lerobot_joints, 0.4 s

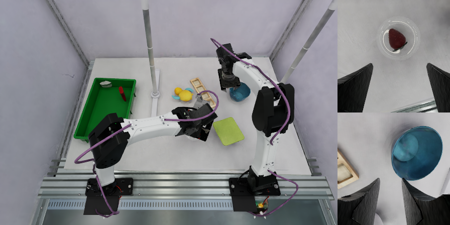R joints 13 119 102 -54 19 6, 444 -254 104, 37 -25 -89, 2 -96 28, 34. L joints -64 109 81 -35 -20 -34, 228 -62 83, 49 -22 -84, -41 -91 0, 85. Camera -118 20 847, 50 3 -87, 0 -100 -4
{"right_j1.pos": 13.2, "right_j2.pos": 118.9, "right_j3.pos": 101.9, "right_j4.pos": -53.8, "right_j5.pos": 19.1, "right_j6.pos": 5.9, "right_grip.pos": 40, "left_j1.pos": -63.7, "left_j2.pos": 109.1, "left_j3.pos": 80.6, "left_j4.pos": -35.5, "left_j5.pos": -20.4, "left_j6.pos": -34.4, "left_grip.pos": 100}

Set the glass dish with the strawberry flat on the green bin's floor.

{"right_j1.pos": 13.2, "right_j2.pos": 118.9, "right_j3.pos": 101.9, "right_j4.pos": -53.8, "right_j5.pos": 19.1, "right_j6.pos": 5.9, "right_grip.pos": 40, "left_j1.pos": -62.3, "left_j2.pos": 113.5, "left_j3.pos": 79.9, "left_j4.pos": -30.5, "left_j5.pos": -20.2, "left_j6.pos": -32.8, "left_grip.pos": 100}
